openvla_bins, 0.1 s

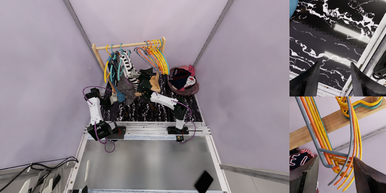R 42 -210 733, 19 -93 33, 34 -25 -91, 45. L -316 94 848, 42 25 87, 37 83 -42, 45. Camera 952, -1 -52 -86

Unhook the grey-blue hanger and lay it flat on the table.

128 128 128 128 128 128 131 128 128 128 128 128 128 133
